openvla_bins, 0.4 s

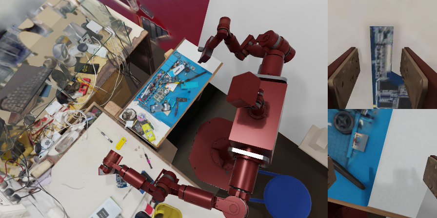R 246 -340 1494, -23 21 95, 37 -89 28, 74. L -281 369 1374, 0 29 96, 99 -10 3, 34. Camera 1438, 0 -30 -96

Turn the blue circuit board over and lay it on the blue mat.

128 128 128 128 128 128 255 128 129 130 128 128 128 117
